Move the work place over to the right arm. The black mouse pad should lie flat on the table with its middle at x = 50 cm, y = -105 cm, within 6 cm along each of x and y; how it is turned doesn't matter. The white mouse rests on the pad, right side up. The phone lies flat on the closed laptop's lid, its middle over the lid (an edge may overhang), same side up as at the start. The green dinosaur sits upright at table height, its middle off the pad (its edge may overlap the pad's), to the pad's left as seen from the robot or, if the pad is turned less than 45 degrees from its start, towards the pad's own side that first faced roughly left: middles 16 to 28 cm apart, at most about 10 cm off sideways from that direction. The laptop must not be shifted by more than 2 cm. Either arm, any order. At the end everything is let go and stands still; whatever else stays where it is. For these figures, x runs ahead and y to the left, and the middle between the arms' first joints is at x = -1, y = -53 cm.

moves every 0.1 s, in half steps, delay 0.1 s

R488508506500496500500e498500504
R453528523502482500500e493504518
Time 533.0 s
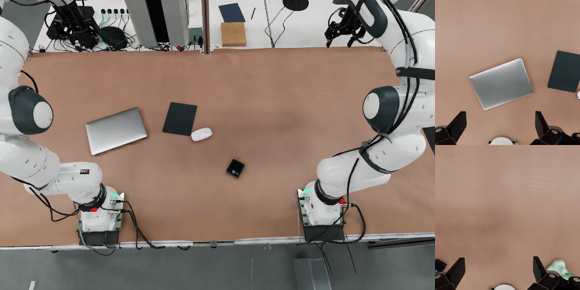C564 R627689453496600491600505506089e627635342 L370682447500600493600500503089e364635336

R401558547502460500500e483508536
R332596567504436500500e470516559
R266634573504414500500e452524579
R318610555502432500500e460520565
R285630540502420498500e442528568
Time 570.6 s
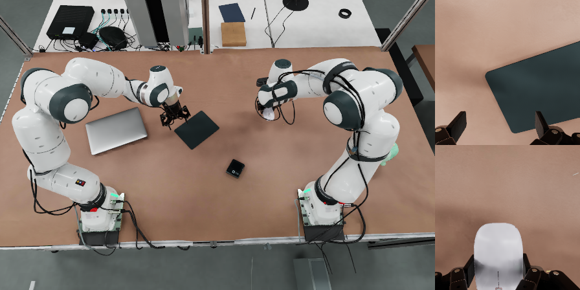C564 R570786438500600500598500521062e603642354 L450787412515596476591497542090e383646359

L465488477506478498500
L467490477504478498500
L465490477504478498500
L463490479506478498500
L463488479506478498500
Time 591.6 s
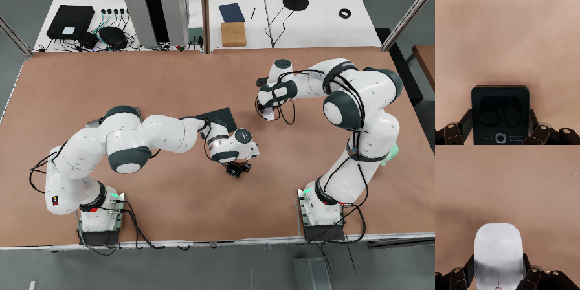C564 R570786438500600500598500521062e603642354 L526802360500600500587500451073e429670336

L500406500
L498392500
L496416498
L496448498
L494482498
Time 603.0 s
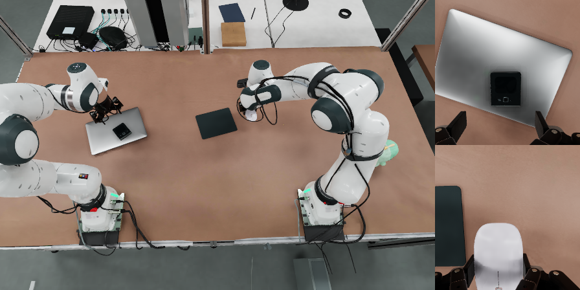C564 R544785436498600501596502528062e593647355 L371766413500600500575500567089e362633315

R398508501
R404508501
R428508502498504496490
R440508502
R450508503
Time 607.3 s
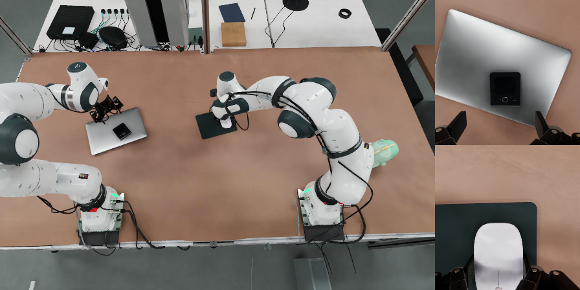C564 R513803435500600500596500528069e573665362 L371766413500600500575500566089e362633315

R502502500500498500520
R502500498500498500507
hold
hold
hold
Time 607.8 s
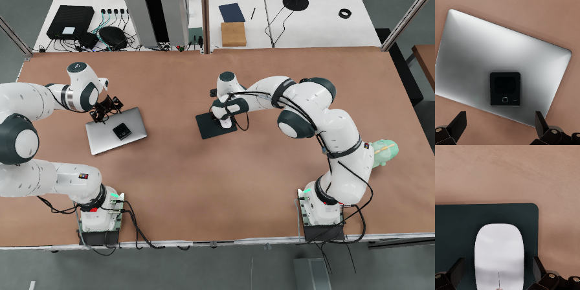C564 R512803435500600500596500529089e573665362 L371766413500600500575500566089e362633315

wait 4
R502484498
R502466498
R502438498
R504412498
R500384492
R496366486
R477380473500500494500
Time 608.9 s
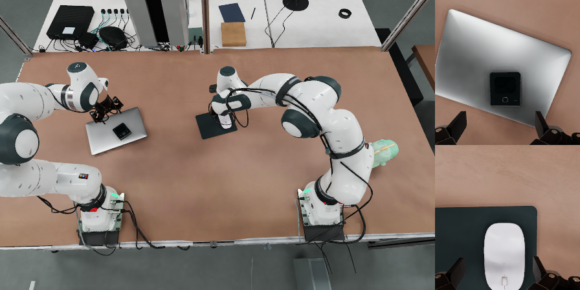C564 R510793436498600500596502529089e575661360 L371766413500600500575500566089e362633315

R459404467502500492500
R451432467504502490500
R441462468504504486500
R435480470504504486500
R433488476506504486500
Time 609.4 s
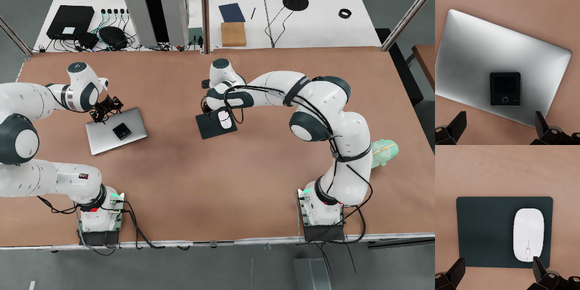C564 R499777426497600498595504530089e577657354 L371766413500600500575500566089e362633315

R425496480506504486500
R422500482508504486500
R424500484508506486500
R444500494508506486500
R454500499506506488500
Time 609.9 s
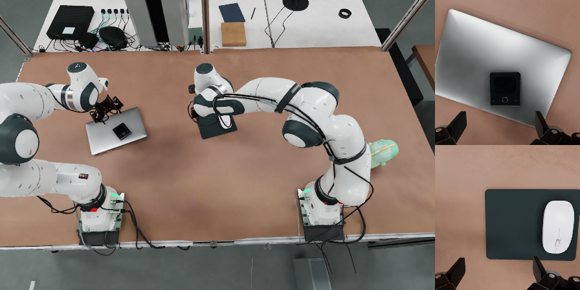C564 R485776419499600498595501531089e572661352 L371766413500600500575500566089e362633315

R462498503506506488500
R466496503506506488500
R470494503506506490500
R474496503508504490500
R478496505508504490500
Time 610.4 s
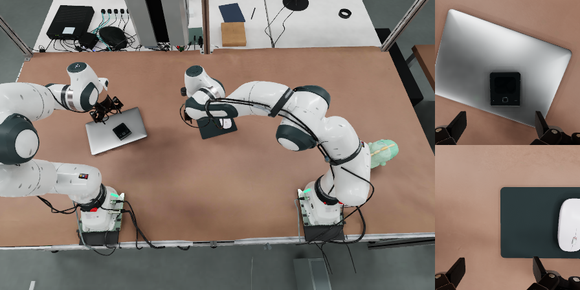C564 R479776416500600498595500531089e568664351 L371766413500600500575500566089e362633315

R482496505508506490500
R484496508506506490500
R486496508506506490500
R488496508508506490500
R492498510508506490500
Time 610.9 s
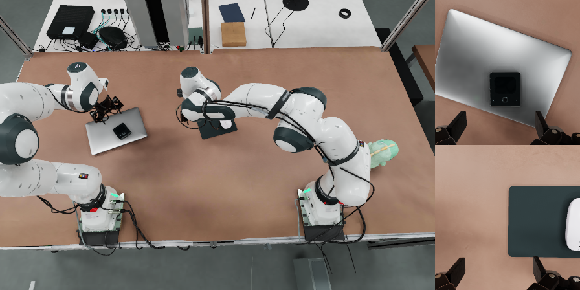C564 R475776415501600498595500531089e566666351 L371766413500600500575500566089e362633315

R496498512508506490500
R500498514508506490500
R502496514506506490500
R504496514506506490500
R504496516506506490500
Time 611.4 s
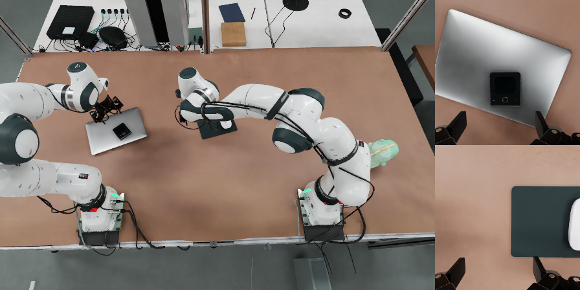C564 R474776414502600498595499531089e565668351 L371766413500600500575500566089e362633315

R502496514506504492500
R500500510504504496500
R500502506
hold
hold
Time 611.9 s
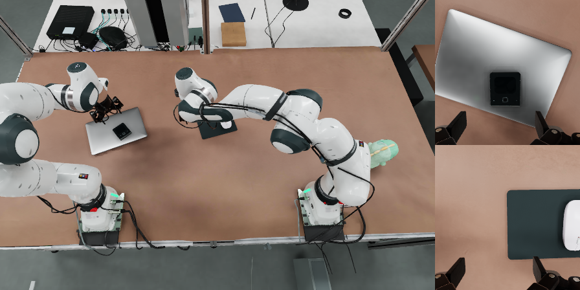C564 R474776416505600501596495529089e564669351 L371766413500600500575500566089e362633315

hold
hold
hold
R502496498
R502496498
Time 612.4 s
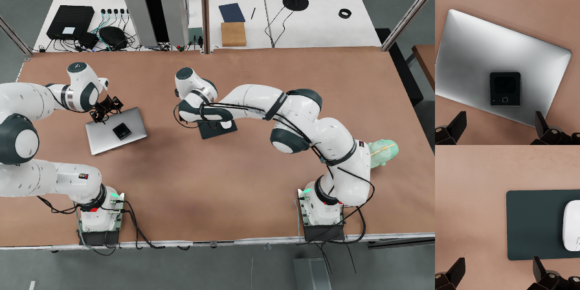C564 R474776416505600501596495528089e564670352 L371766413500600500575500566089e362633315

R502496498
R502496498
R500524508
R497552518
R497576528
R491598538
R485608544
R479604541
R477576531502496504500
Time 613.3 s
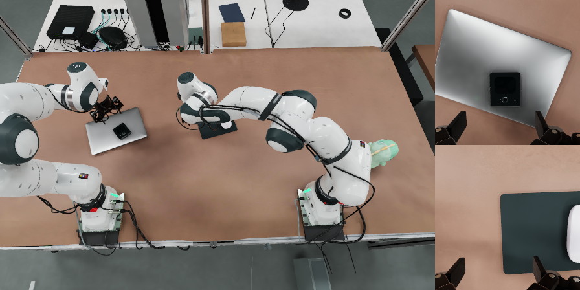C564 R476788420507600501596493527089e562675355 L371766413500600500575500566089e362633315

R479564521500494504500
R484554512500494506500
R486546508500494506500
R490546506500494506500
R492542506500496506500
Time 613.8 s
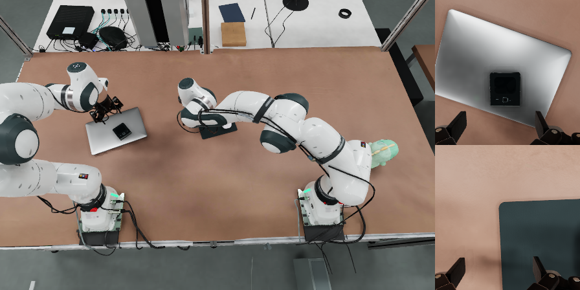C564 R475799423507600502596492527089e559683358 L371766413500600500575500566089e362633315

R492536506498496506500
R492532504498496506500
R492528504498496506500
R488526504498496506500
R488524502498494506500
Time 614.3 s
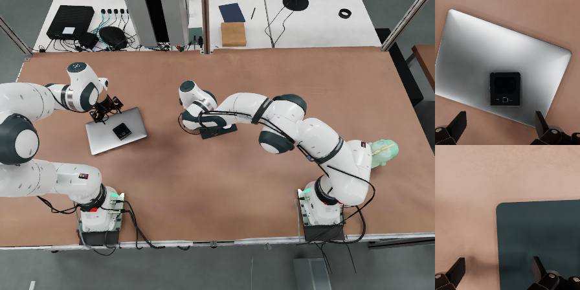C564 R476804424508600502596492526089e558685358 L371766413500600500575500566089e362633315

R486522502498494506500
R486520504498496506500
R486518504498496506500
R486518504498496506500
R486516504498496506500
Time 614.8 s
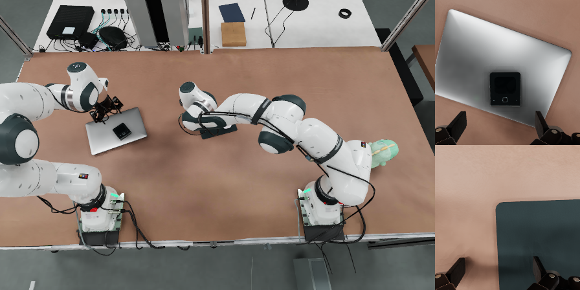C564 R476805424508600502596492527089e558686358 L371766413500600500575500566089e362633315

R486518504498496506500
R486518504498496506500
R486518504498496506500
R486518502498496506500
R486518502498496506500
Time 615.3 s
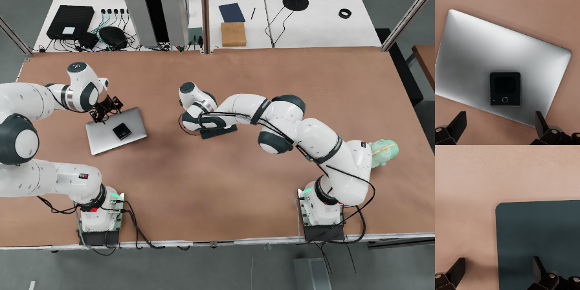C564 R476806424508600502596492527089e558686359 L371766413500600500575500566089e362633315

R486518502498496506500
R486518502498496506500
R486518502498496506500
R486518502498496506500
R488518502498496506500
R492516502
R498516502
R500514500
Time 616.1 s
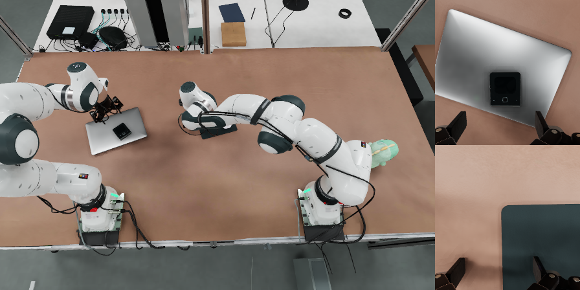C564 R474806424505600501596495529089e558687359 L371766413500600500575500566089e362633315

R500514500
R502514500
R502514500
R502514500
R502514500
R502514500
R502514500
R502514500
R504494500
R506476500
R514476502
R520474505
R520474505
R520474503
R518474501
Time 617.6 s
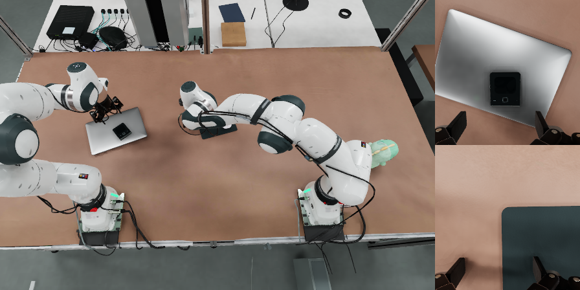C564 R474806425505600501596495529089e558687359 L371766413500600500575500566089e362633315

R516474498
R516474498
R516474498
R522478499
R524482499
R522490497
R520496497
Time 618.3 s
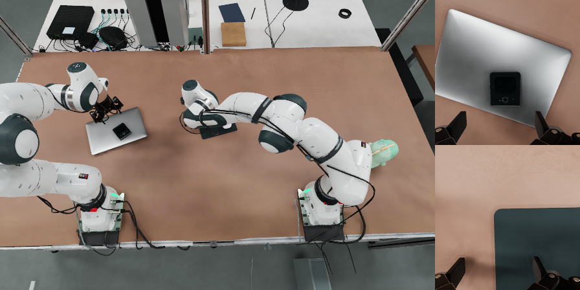C564 R477805426505600501596495529089e558685359 L371766413500600500575500566089e362633315

R520502497
R518502499
R512500498
R508496496
R502492496
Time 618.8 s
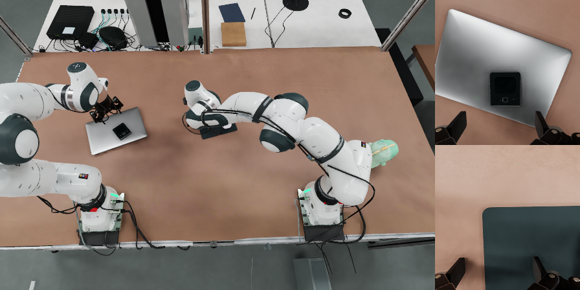C564 R480806426505600502596494529089e559683359 L371766413500600500575500566089e362633315

R502492496
R502492496
R500492496
R500492496
R500494496
R500498496
